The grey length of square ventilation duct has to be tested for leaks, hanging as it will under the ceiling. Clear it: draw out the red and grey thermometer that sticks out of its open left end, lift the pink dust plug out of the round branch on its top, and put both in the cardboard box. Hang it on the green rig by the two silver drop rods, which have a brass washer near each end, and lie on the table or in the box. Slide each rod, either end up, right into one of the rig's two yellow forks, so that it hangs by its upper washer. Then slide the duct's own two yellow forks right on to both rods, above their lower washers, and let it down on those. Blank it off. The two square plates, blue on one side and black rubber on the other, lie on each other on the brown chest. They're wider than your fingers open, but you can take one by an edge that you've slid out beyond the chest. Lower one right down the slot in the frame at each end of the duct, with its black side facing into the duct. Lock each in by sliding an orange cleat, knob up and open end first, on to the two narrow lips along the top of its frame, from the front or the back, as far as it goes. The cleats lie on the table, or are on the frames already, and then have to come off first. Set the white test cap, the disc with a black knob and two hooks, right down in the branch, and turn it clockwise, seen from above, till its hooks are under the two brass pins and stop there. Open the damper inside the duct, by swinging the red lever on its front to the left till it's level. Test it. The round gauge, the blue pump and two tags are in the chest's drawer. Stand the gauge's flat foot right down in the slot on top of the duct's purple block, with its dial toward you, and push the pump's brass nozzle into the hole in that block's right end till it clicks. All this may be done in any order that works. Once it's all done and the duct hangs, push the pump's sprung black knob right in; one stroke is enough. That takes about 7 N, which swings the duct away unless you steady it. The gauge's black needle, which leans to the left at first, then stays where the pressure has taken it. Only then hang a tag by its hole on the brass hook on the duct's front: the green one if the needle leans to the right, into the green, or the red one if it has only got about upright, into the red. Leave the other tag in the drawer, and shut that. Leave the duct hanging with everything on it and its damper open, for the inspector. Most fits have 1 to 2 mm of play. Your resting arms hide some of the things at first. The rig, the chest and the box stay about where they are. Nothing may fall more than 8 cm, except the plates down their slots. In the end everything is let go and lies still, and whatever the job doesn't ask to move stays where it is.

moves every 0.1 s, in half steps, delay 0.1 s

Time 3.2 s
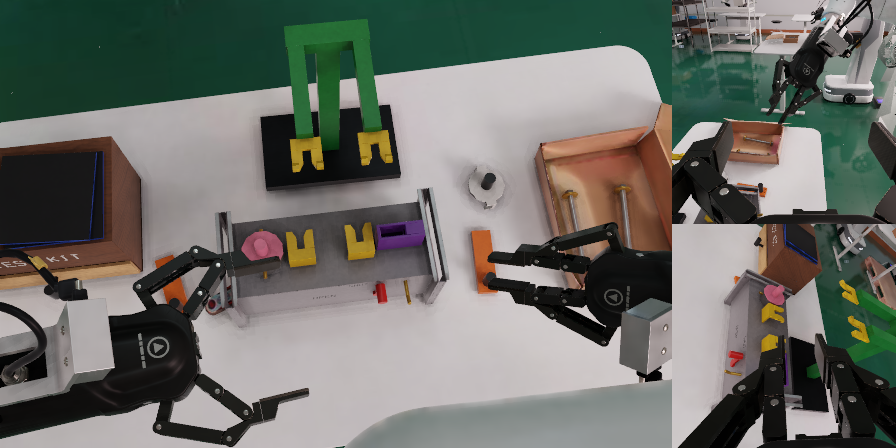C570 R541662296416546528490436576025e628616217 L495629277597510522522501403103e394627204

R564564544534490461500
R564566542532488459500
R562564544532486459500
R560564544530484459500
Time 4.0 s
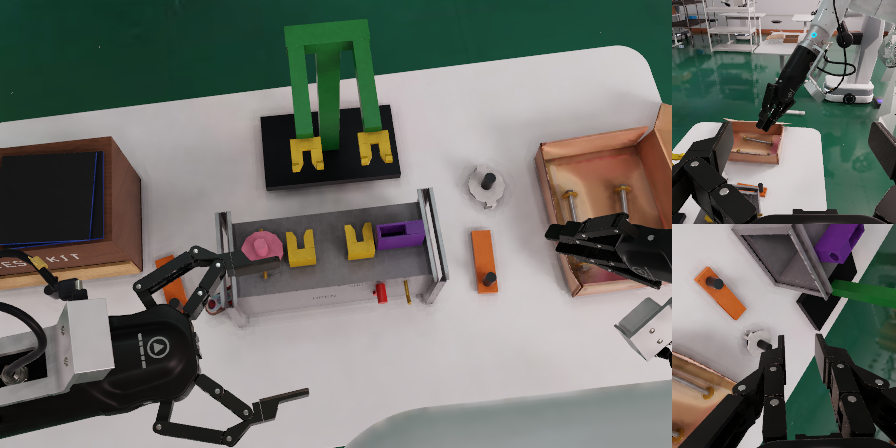C570 R569691314446575539434434535025e626615222 L495629277597510522522501403103e394627204

R556566543518478455500
R552566545516478455500
R548564546516476455500
R546566546514476455500
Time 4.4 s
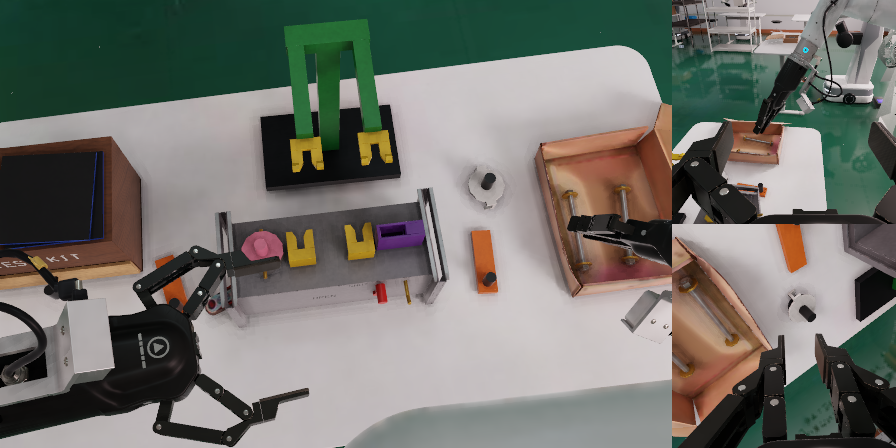C570 R583705323467584543411457516025e622618226 L495629277597510522522501403103e394627204

R544570544510478455500
R536572543508478459500
R526570543505480462500
R515564537503486472500
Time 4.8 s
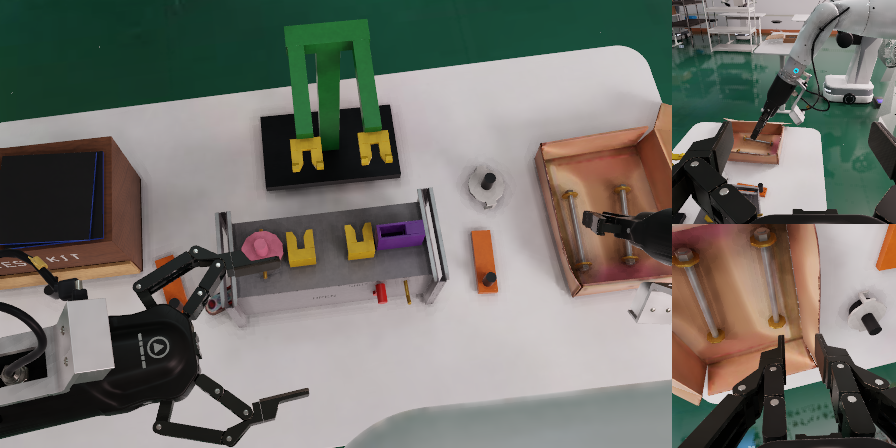C570 R594720331489589545401488499025e616622232 L495629277597510522522501403103e394627204

R501556534502490482500
R494538526503494492500
R489526515
R493514507
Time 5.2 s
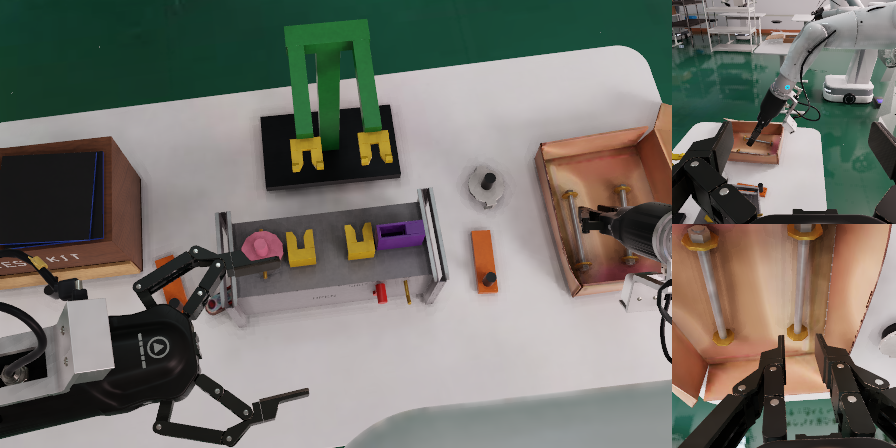C570 R597729338496589546400500493025e609626237 L495629277597510522522501403103e394627204

R496508500
R496502500
hold
hold
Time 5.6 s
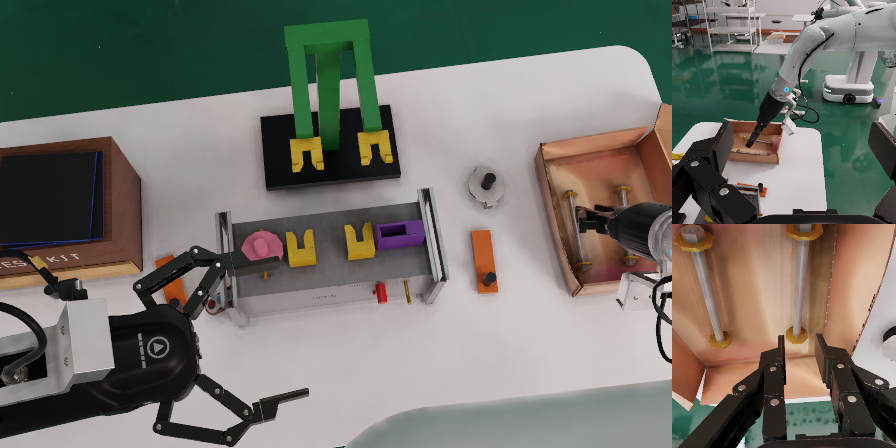C570 R596730338496589546400500492025e607627238 L495629277597510522522501403103e394627204

R498510504
R497518508500502498500
R495528514
R492534519500502500500
R492536519
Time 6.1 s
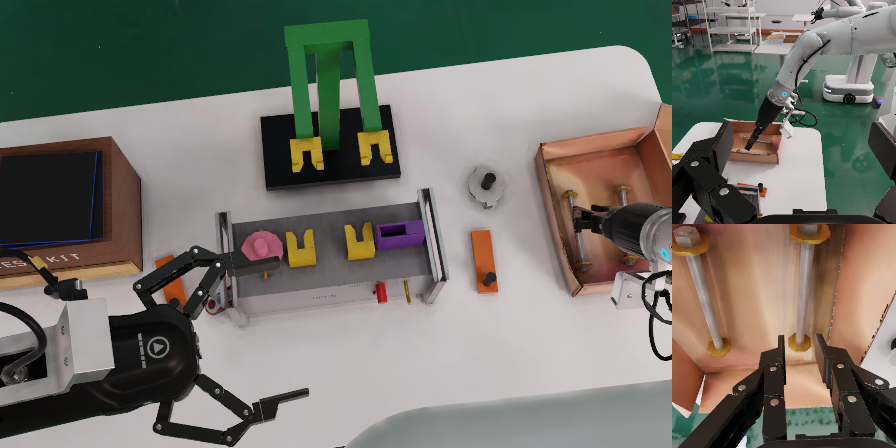C570 R597735340498589546400501494025e604628240 L495629277597510522522501403103e394627204

R486534523
R486528521
R488522517
R489510513
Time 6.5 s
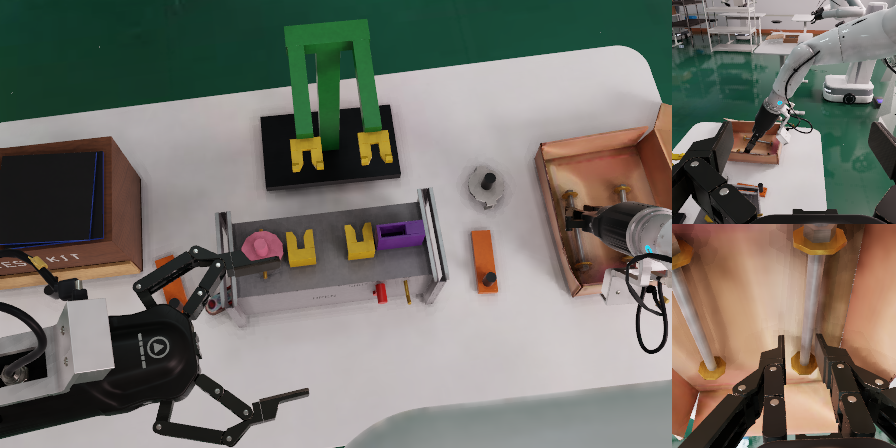C570 R596743343498589545400501494025e597629244 L495629277597510522522501403103e394627204

R491504509
R493500507
hold
R498500500500502502476
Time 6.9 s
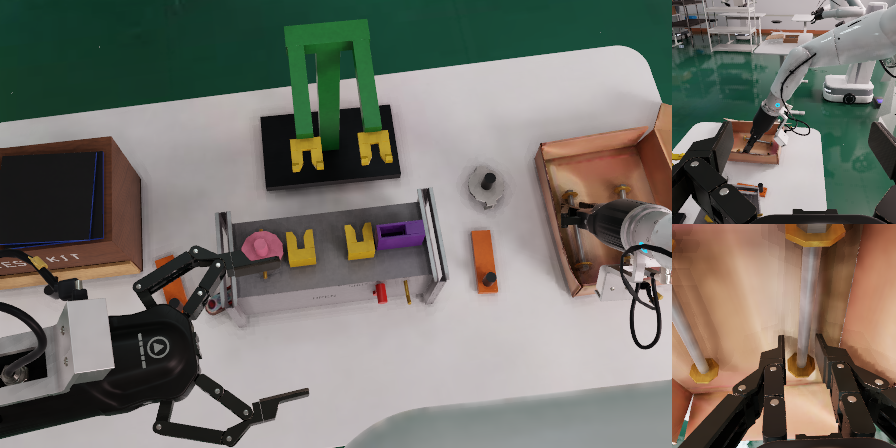C570 R596743344498589546400501494025e595629246 L495629277597510522522501403103e394627204

R498500500500502502476
R498500500500502500486
R500500500500500500493
R500502498500498500493
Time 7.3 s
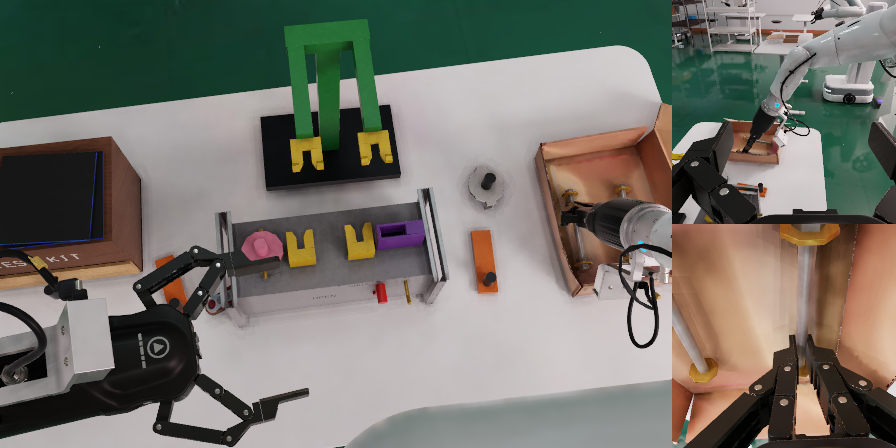C570 R595743344498589546400500494008e595629246 L495629277597510522522501403103e394627204

R502500498500502500493
hold
hold
R504502498
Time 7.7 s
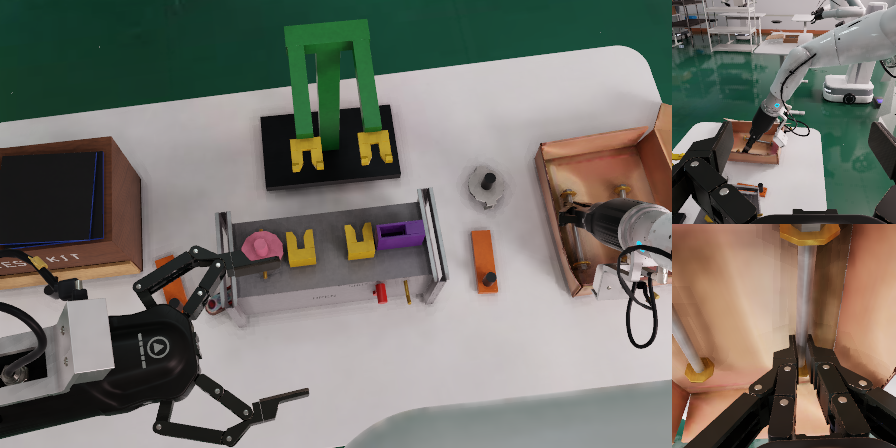C570 R595743344498589546400500495008e595630246 L495629277597510522522501403103e394627204

hold
hold
hold
R500486500
R500472500
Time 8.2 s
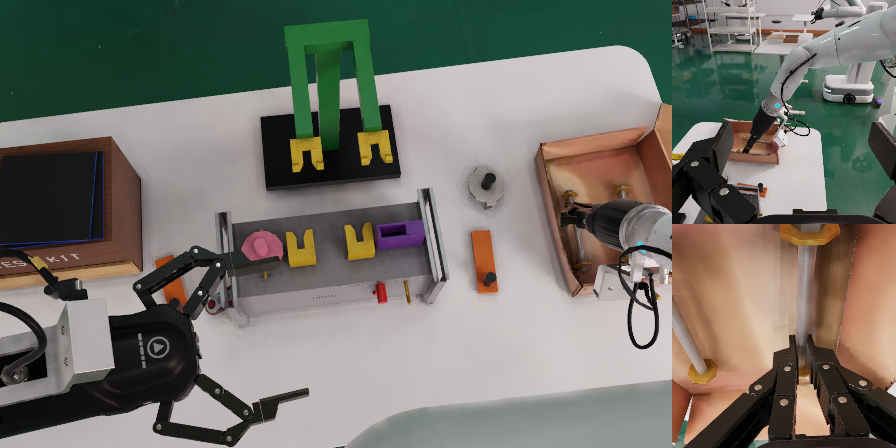C570 R595742344498589546400500495008e596629245 L495629277597510522522501403103e394627204

R504440500500500504493
R506414501499502508493
R498392502498512524493
R484386499497518538493
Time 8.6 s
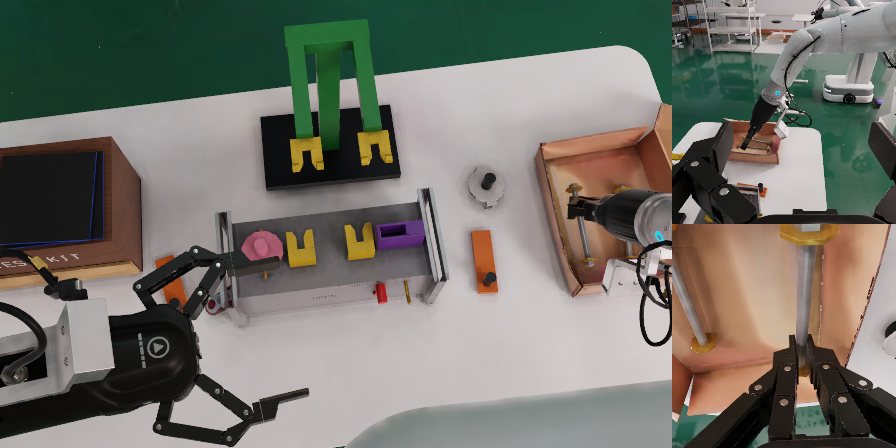C570 R592728342491589544400490498008e603625244 L495629277597510522522501403103e394627204

R462402495496528546493
R442420493496534548493
R423444485494534546493
R417458481490536543493
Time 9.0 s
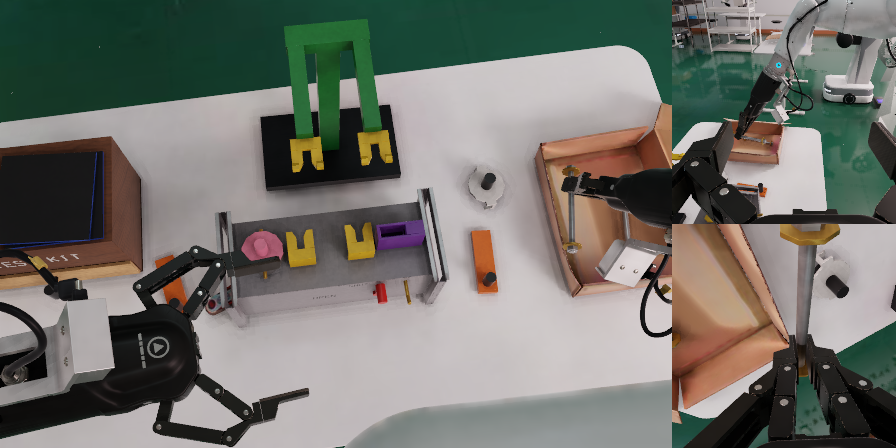C570 R582713341473585545410461518008e609620241 L495629277597510522522501403103e394627204

R412468476488534543493
R410468478488532545493
R410470478484530545493
R409472480482530547493
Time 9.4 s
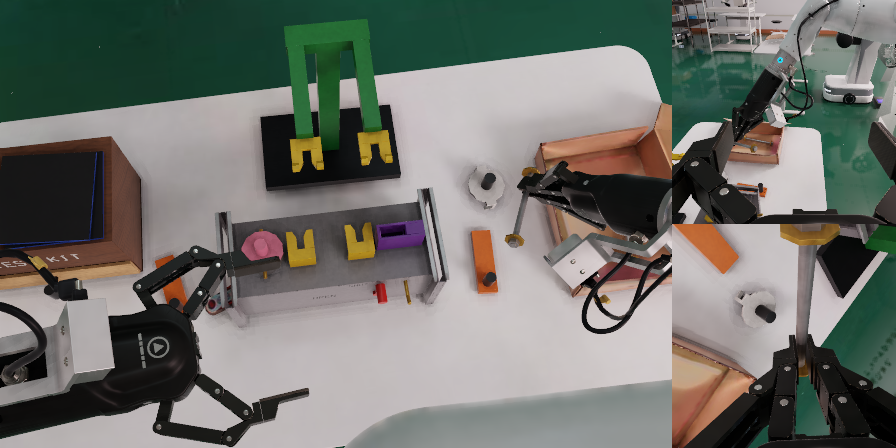C570 R563705337458578547435438544008e611624236 L495629277597510522522501403103e394627204

R405470481480530546493
R402472477478528546493
R399470479478526546493
R401472479476526546493
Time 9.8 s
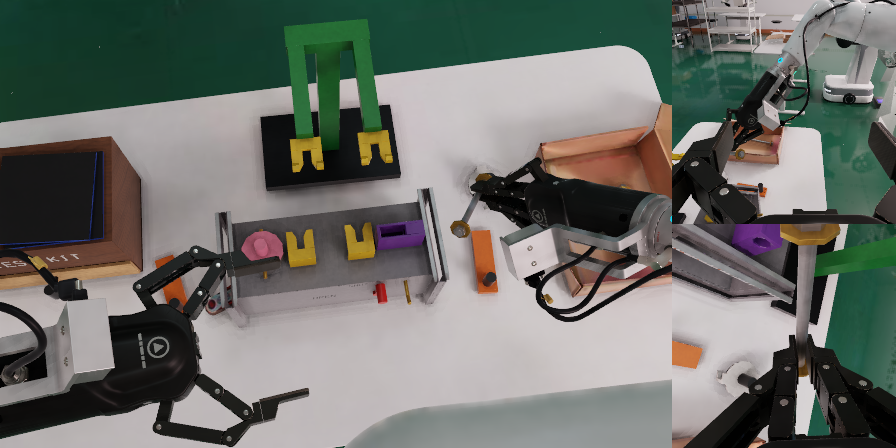C570 R542698333442567547476431568008e610629233 L495629277597510522522501403103e394627204

R400478477472526546493
R397478479470524545493
R396482477470522547493
R396482479468522547493
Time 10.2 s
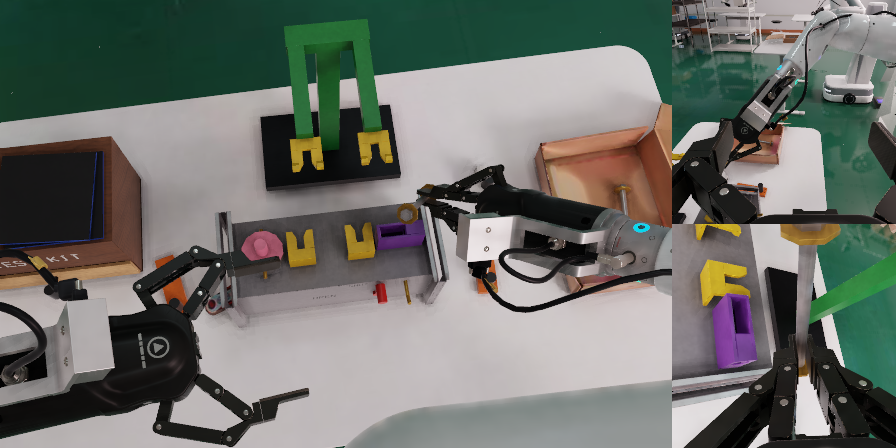C570 R524694329432557546508443582008e606635231 L495629277597510522522501403103e394627204

R396492473464520545493
R396492473464520545493
R400498473464522541493
R402504471465522535493
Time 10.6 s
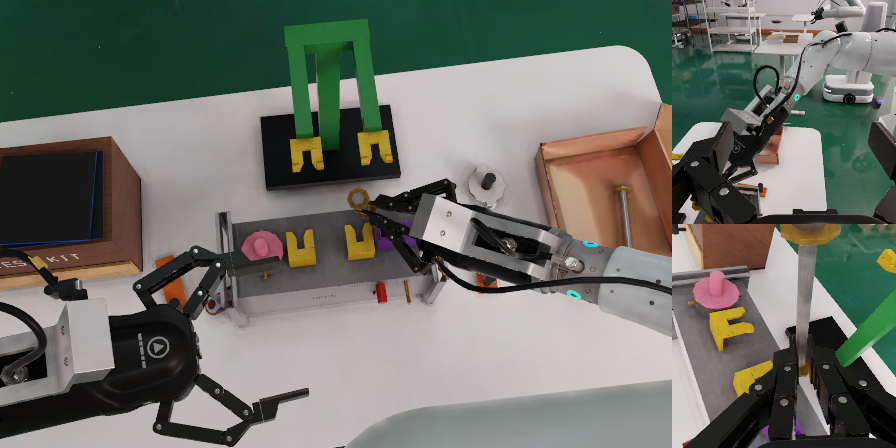C570 R502691324422544545539478589008e599643228 L495629277597510522522501403103e394627204

R417502484473518528493
R432498500480516520493
R459494514489510511493
R476486520
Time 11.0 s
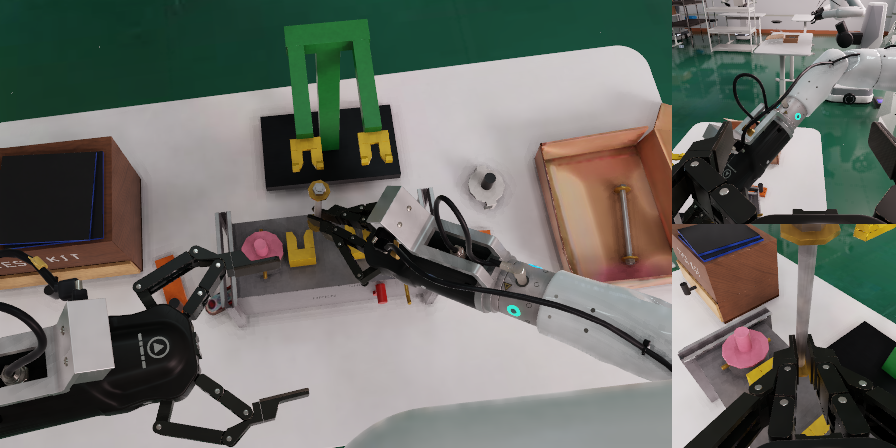C570 R489692323421540547551499586008e592648226 L495629277597510522522501403103e394627204

R492490517
R495490510
R496496502
R496496502
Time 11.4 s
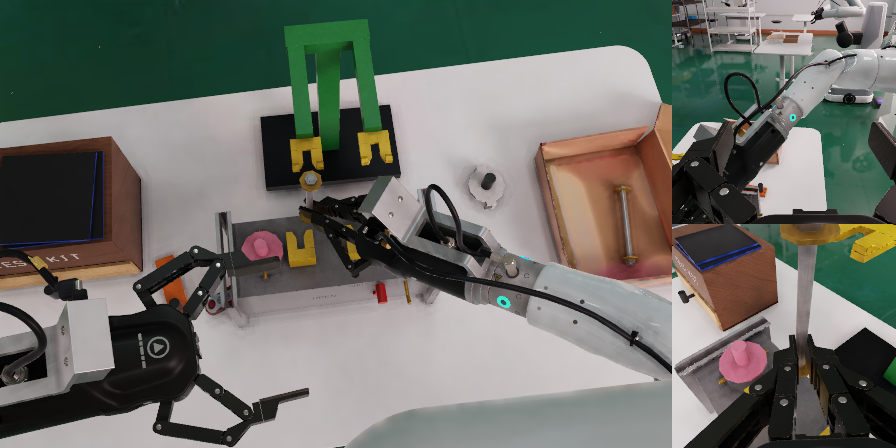C570 R489691325422540547551499586008e591648227 L495629277597510522522501403103e394627204

R496496500
R498496502
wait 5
R499500510498500500493
R498500522
R495496536
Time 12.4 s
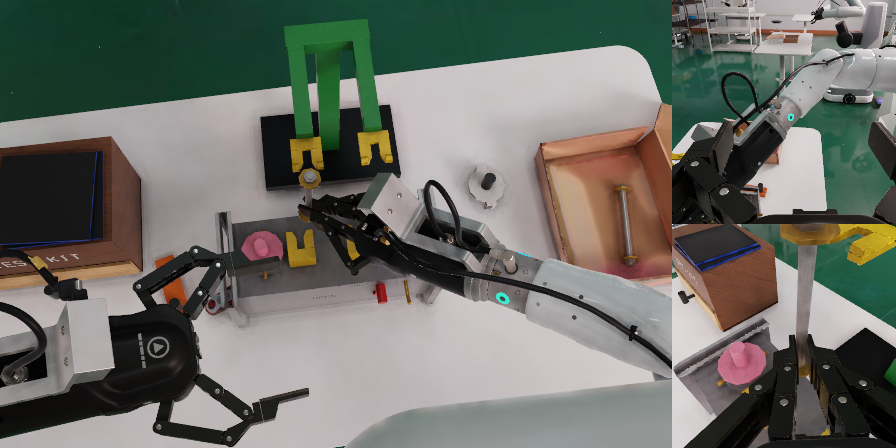C570 R489691326421540547551500586008e590647229 L495629277597510522522501403103e394627204

R492496539
R492496539
R493496537
R494504524e494486524
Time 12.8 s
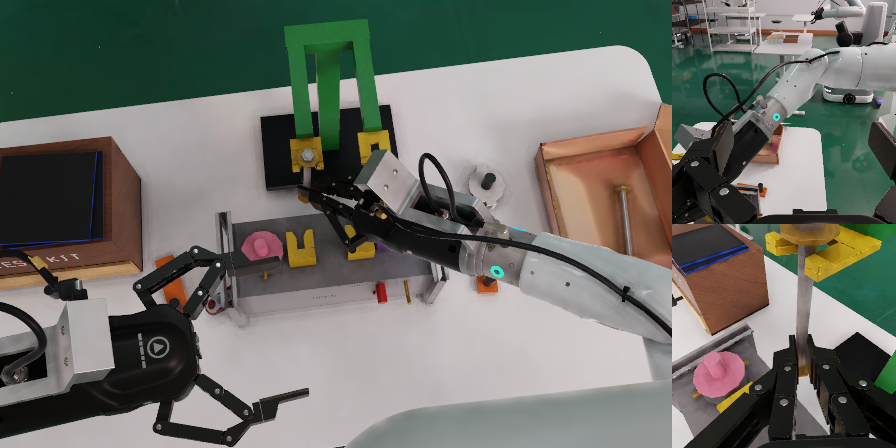C570 R488692333422541547551499586008e586645235 L495629277597510522522501403103e394627204

R495512512e499492512
R502512504
R502504502
hold
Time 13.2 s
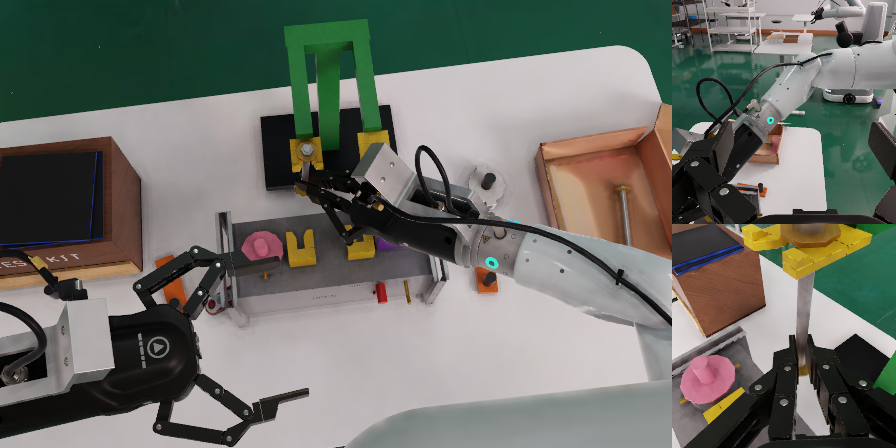C570 R487694335421540547551500586008e585643237 L495629277597510522522501403103e394627204

hold
R500500502500502500519
R502500502500502500519
R502502500500500498515
R502504498
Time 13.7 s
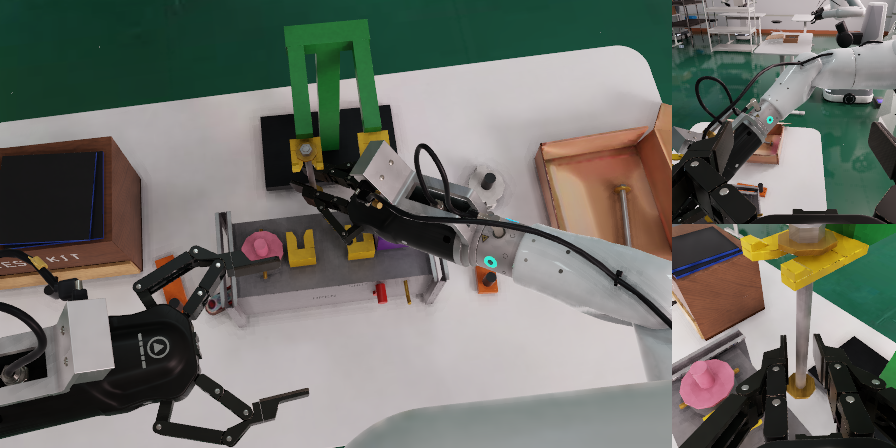C570 R487693336421540547551500586023e586644237 L495629277597510522522501403103e394627204

R513496493
R521490490
R544484476
R563476466e571486468
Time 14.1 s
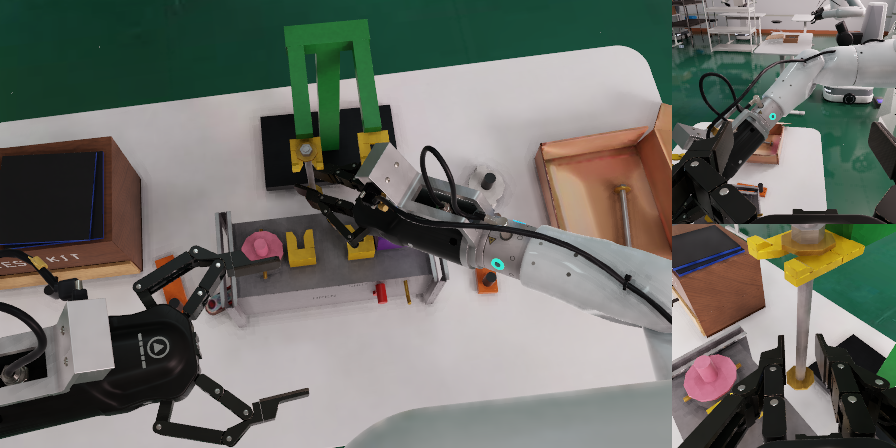C570 R489691334421540547551499586025e589643236 L495629277597510522522501403103e394627204

R589486470509496489500e581476469
R610504478516492477500
R618514489523488468500
R615520494527486462500
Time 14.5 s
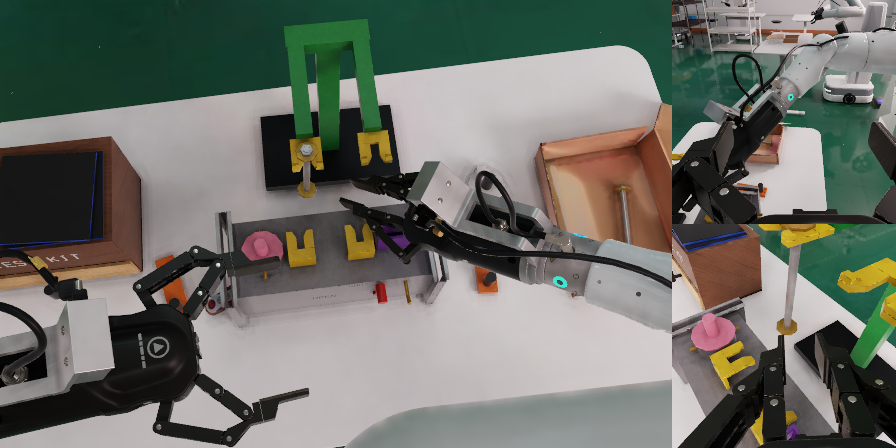C570 R508689328424545546544483588025e603638230 L495629277597510522522501403103e394627204

R613524498528484460500
R611524498528480460500
R608524502528480458500
R606522506528480458500
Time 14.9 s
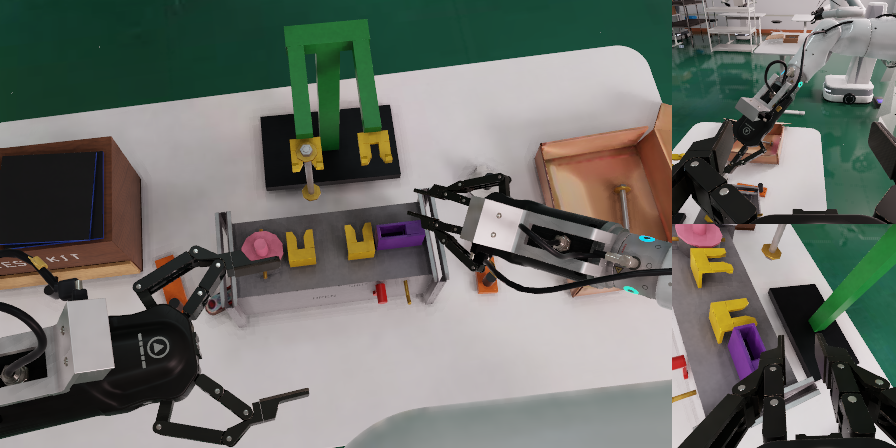C570 R530695327431556547521454586025e611632228 L495629277597510522522501403103e394627204

R602524503528478458500
R602528501524478458500
R600530499522476456500
R598530503524474456500
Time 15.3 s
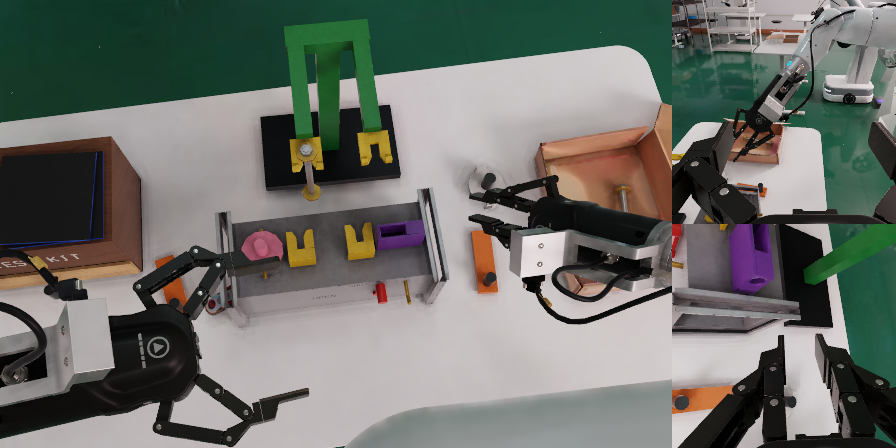C570 R550701327442566547488436576025e616627227 L495629277597510522522501403103e394627204

R598528503522474456500
R599530499520476454500
R596528501518474453500
R594528500518472453500
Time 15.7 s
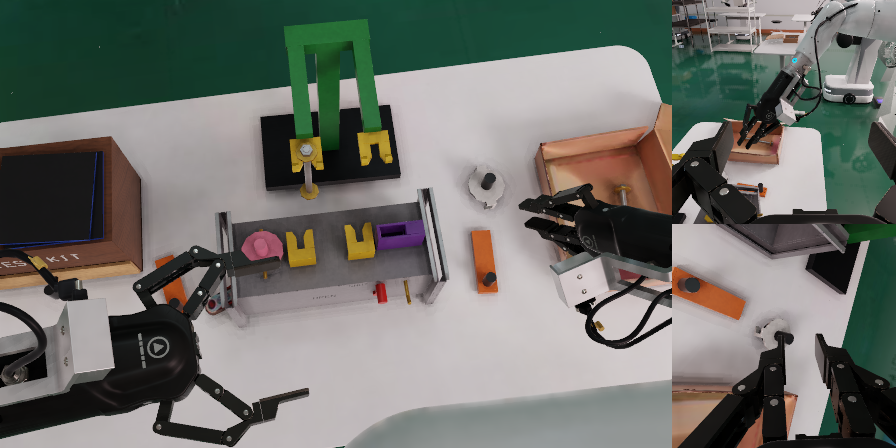C570 R567706327454575548457434562025e620623226 L495629277597510522522501403103e394627204

R594528500516472453500
R594530500514470453500
R592532500510470451500
R592530504510472453500
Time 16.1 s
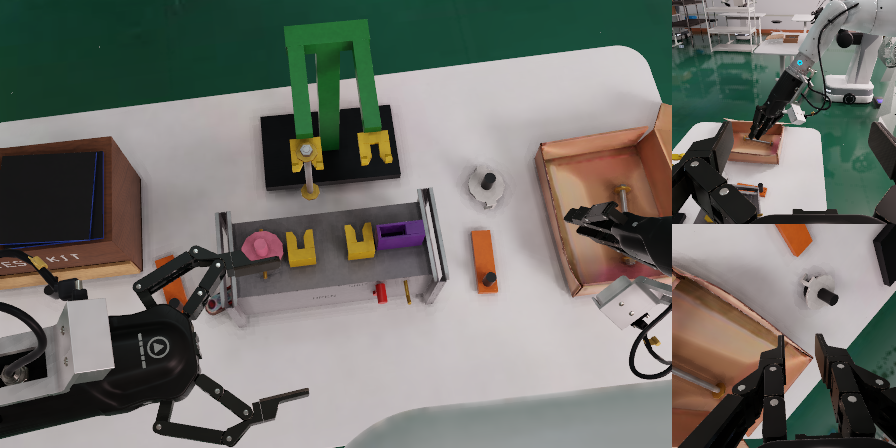C570 R586713327471583547424450541025e622621225 L495629277597510522522501403103e394627204

R586528508508468453500
R590534504504470452500
R579536509502472456500
R569536512502474460500
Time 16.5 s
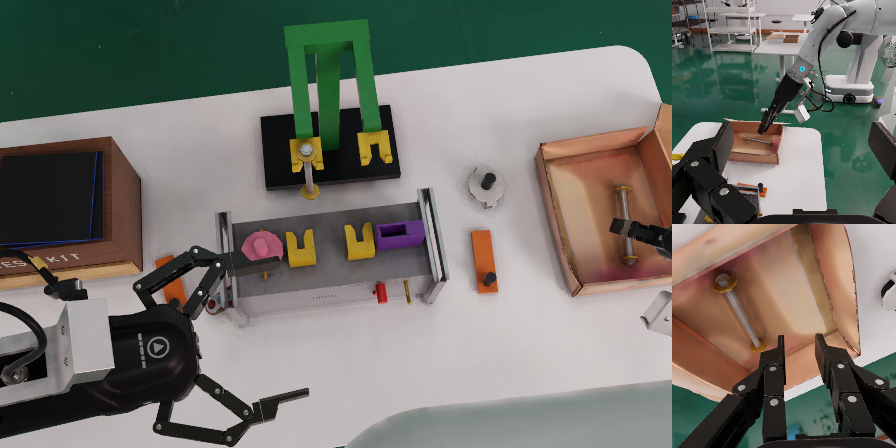C570 R605720327490588546404479519025e621620226 L495629277597510522522501403103e394627204

R549538516501480470500
R530542519500486480500
R510534519501492490500
R496524518
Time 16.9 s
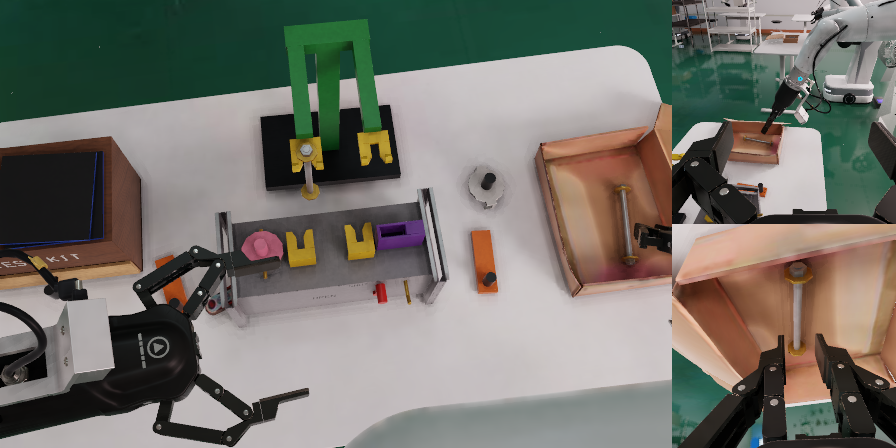C570 R616729330502589546400500506025e618622230 L495629277597510522522501403103e394627204

R495510512
R493502505
R495498506
R498500504
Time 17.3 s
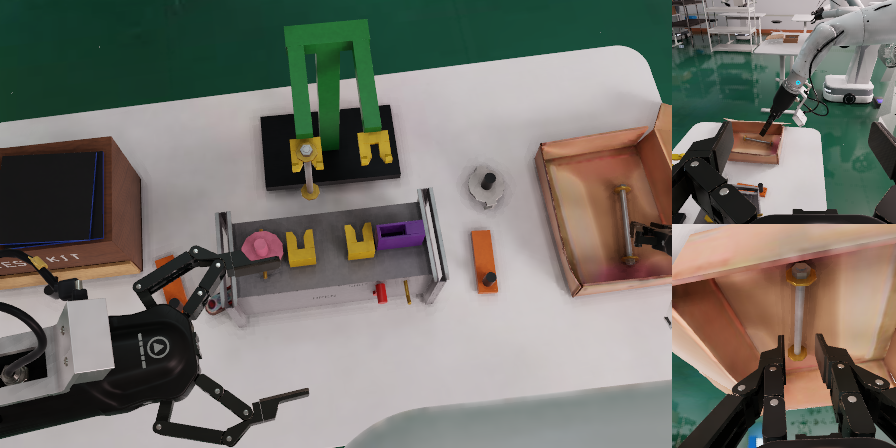C570 R616731331502589546400500505025e616623231 L495629277597510522522501403103e394627204

R498500502
R496498502
hold
hold
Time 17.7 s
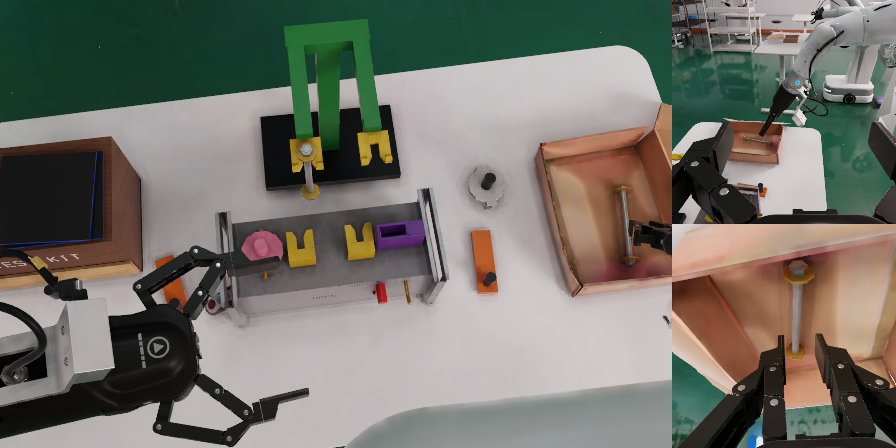C570 R615730331502589546400499505025e616623231 L495629277597510522522501403103e394627204

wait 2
R502508504
R501518510
R497530514
R490536519
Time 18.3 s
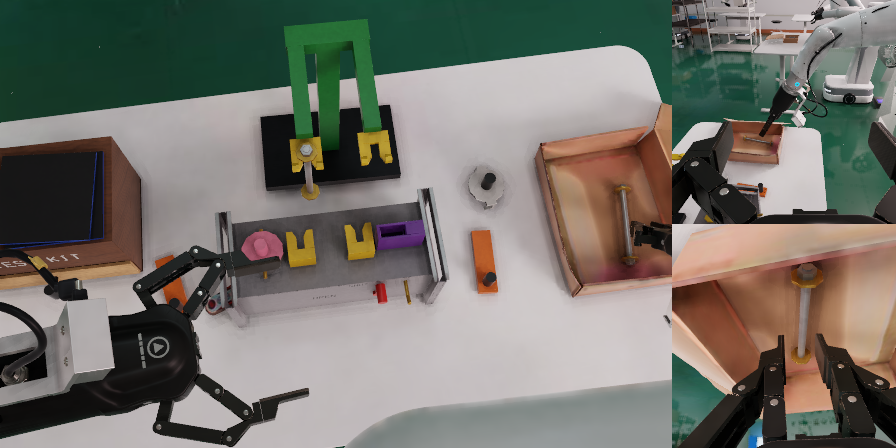C570 R617734333503589546400500505025e613625233 L495629277597510522522501403103e394627204

R488536521
R488534523
R486528523
R486522519
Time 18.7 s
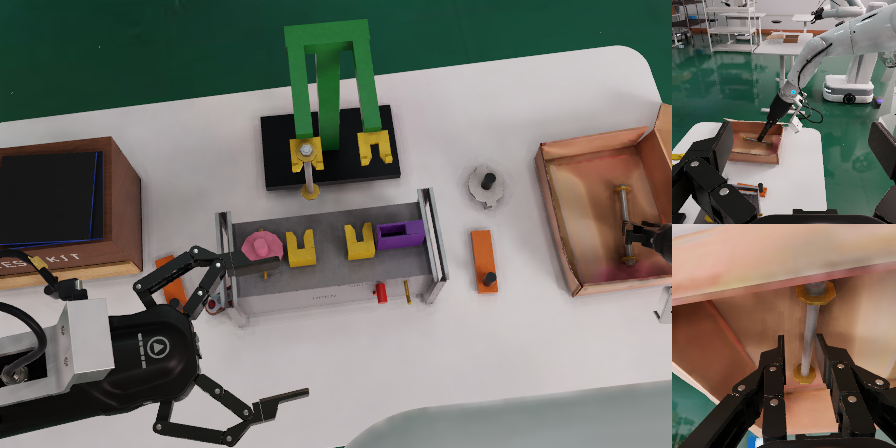C570 R618741336503589546400501505025e608627237 L495629277597510522522501403103e394627204

R487512515
R491506511
R493500507
R494500503
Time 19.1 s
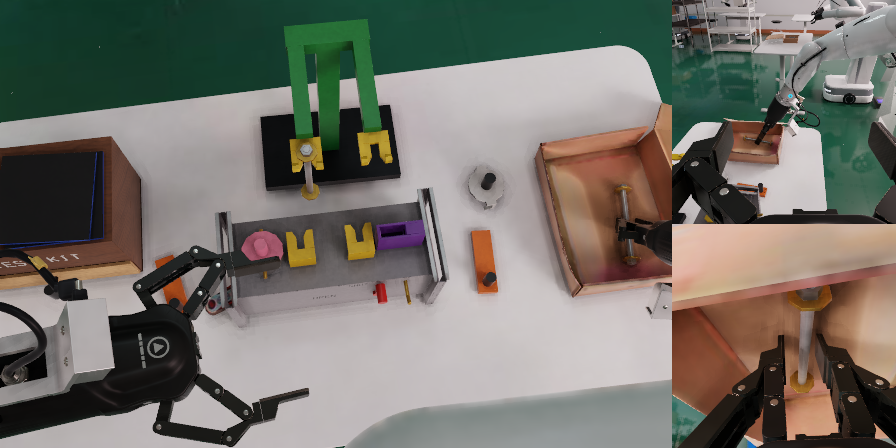C570 R617743337502589546400500505025e604628240 L495629277597510522522501403103e394627204

R494500501500502500475
R496500502500502500475
R496500500500498500485
R500502498500500502493
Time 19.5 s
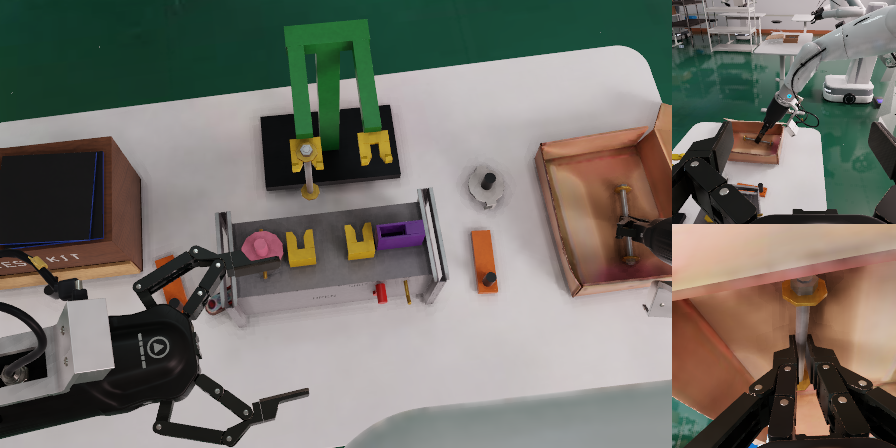C570 R616743338502589546400500505008e604628241 L495629277597510522522501403103e394627204

R500502498498502502493
R502502498498502500493
hold
hold
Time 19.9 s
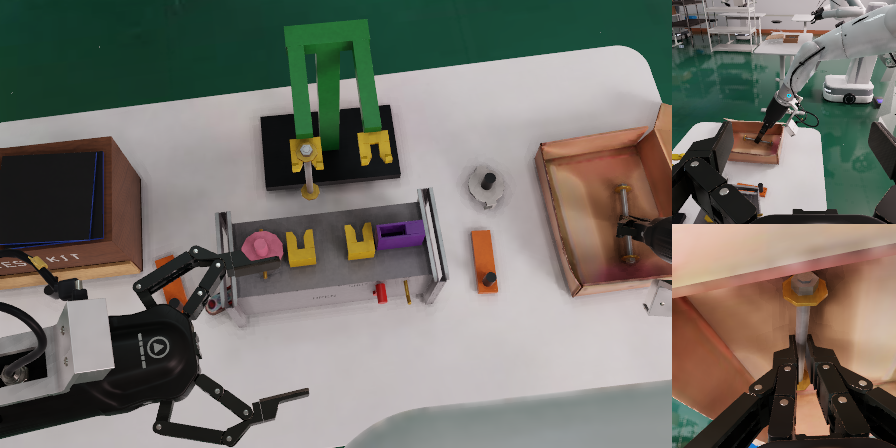C570 R616743338502589546400499506008e603627241 L495629277597510522522501403103e394627204

hold
hold
R500488498
R500476498
R500446502502502502493
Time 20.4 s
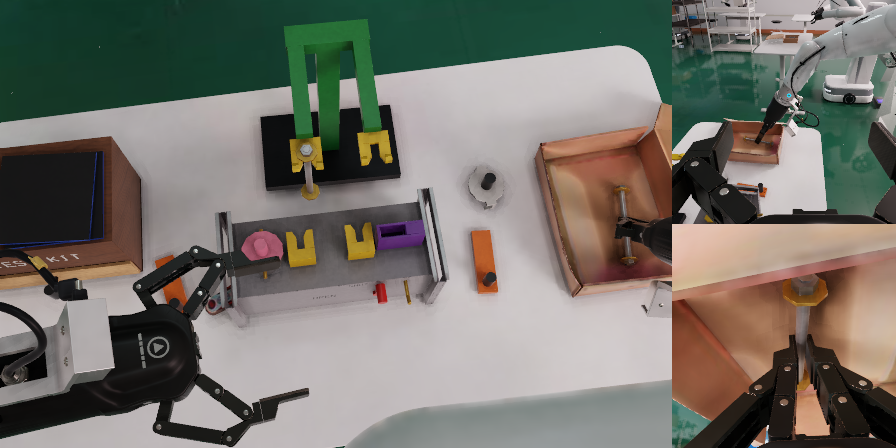C570 R615742337502589545400499506008e605627240 L495629277597510522522501403103e394627204

R500422502504504504493
R478416498503514516493
R461418492503524528493
R438422494503528538493
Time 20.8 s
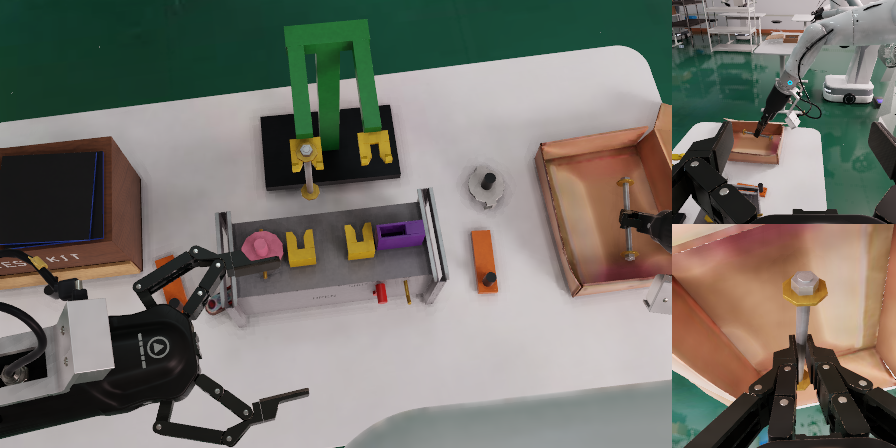C570 R609729336496589546402489514008e612623236 L495629277597510522522501403103e394627204

R433432488500530542493
R429440484496532544493
R425442485496532544493
R425444487494532546493
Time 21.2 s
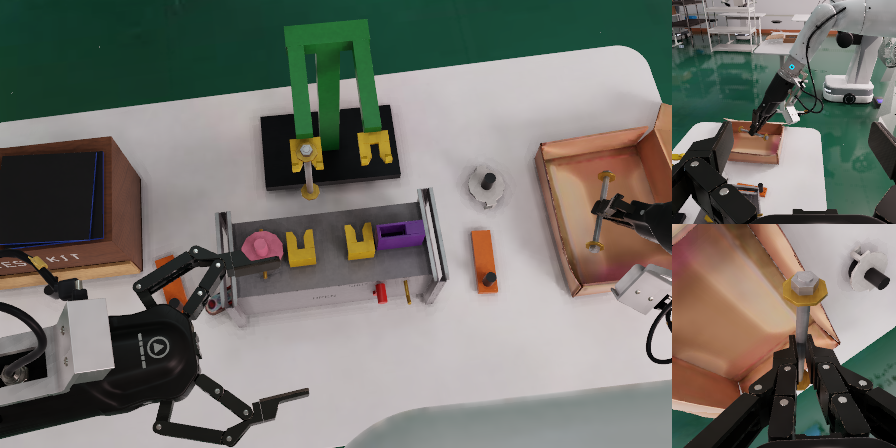C570 R593716333479586547416460536008e618620231 L495629277597510522522501403103e394627204

R423446485490530545493
R423448485486530545493
R417446486486528545493
R417448486484528545493
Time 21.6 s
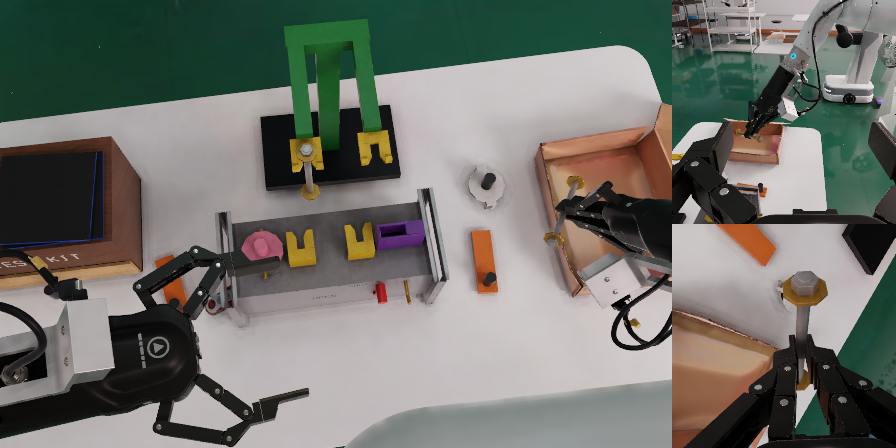C570 R575706329462580547445440558008e620620229 L495629277597510522522501403103e394627204

R417452486482528547493
R417452488480526546493
R413454486478526544493
R411452488474524544493
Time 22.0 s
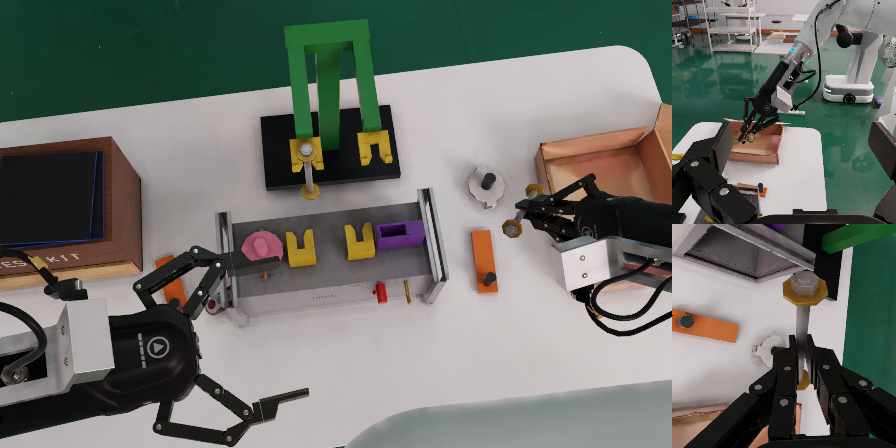C570 R555695325445570545485439577008e619621228 L495629277597510522522501403103e394627204

R409450488474522544493
R408446492472522544493
R408444492472520544493
R406450492470522541493
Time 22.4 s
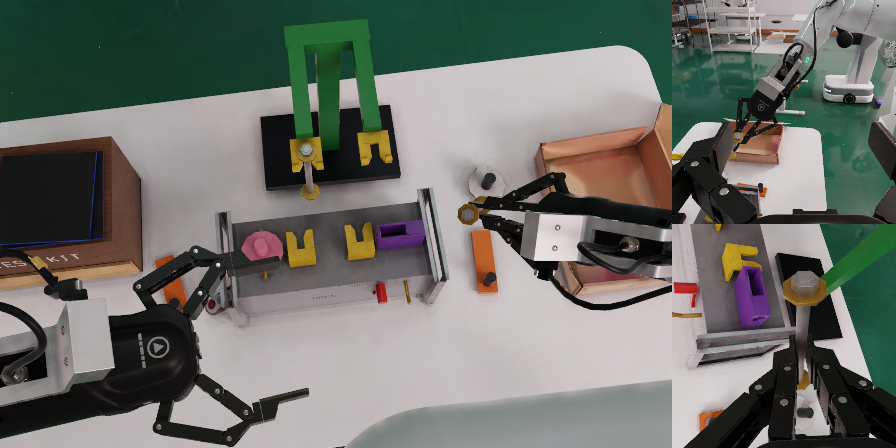C570 R537686322431560541516457589008e617624229 L495629277597510522522501403103e394627204

R406456494468522541493
R406480496469520537493
R410500500469520535493
R423510511475514528493
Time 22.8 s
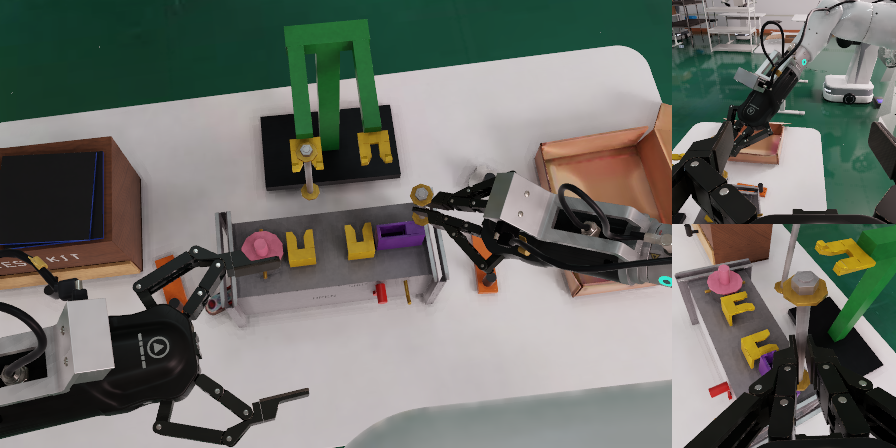C570 R521681321423551540537484592008e613628230 L495629277597510522522501403103e394627204

R438514523480512520493
R463498531489508511493
R479486530499502506493
R492486523
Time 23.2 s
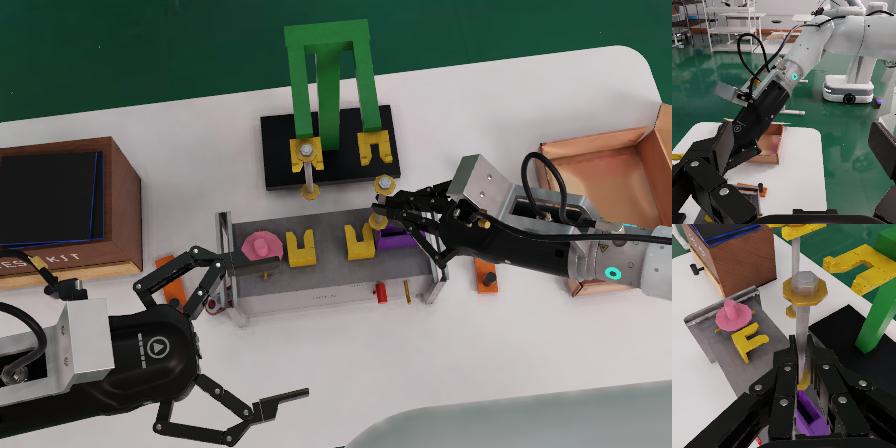C570 R511684323421547539544500590008e607633233 L495629277597510522522501403103e394627204

R493488511
R497488506
R499490506
R499490506
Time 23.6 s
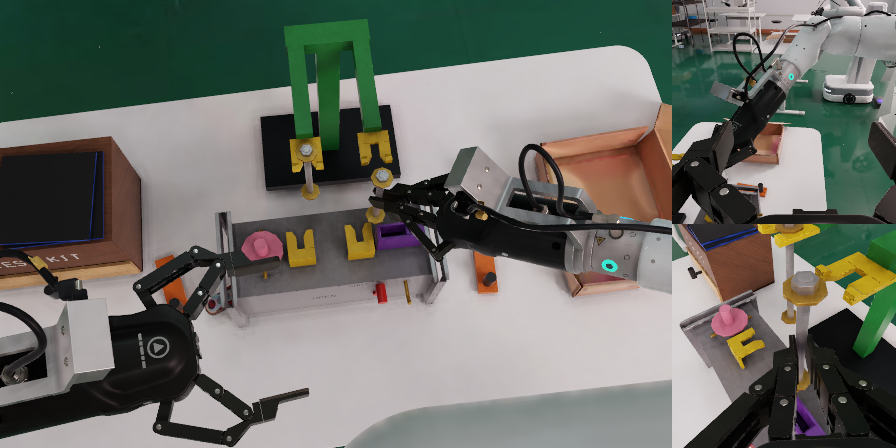C570 R511683325420546539544500590008e606632234 L495629277597510522522501403103e394627204

R499492506
R500496504
R502498502
R500500502
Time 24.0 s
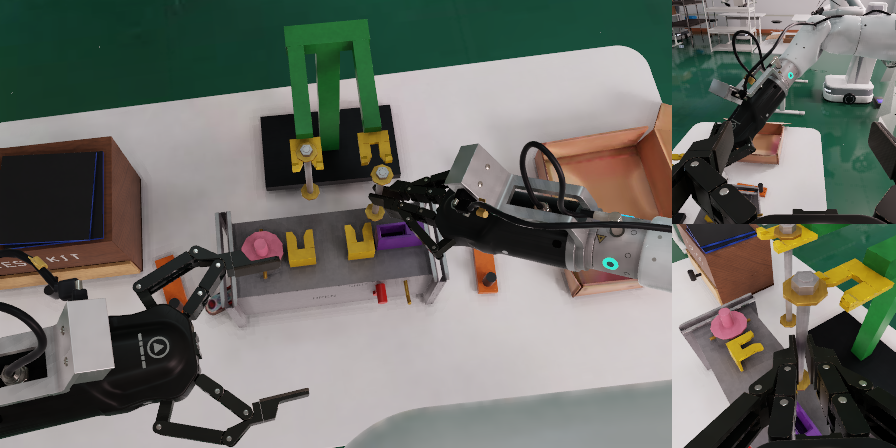C570 R510682325420546539544499590008e605632235 L495629277597510522522501403103e394627204

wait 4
R499500512
R496500522500500498493
R491498531
R491496535
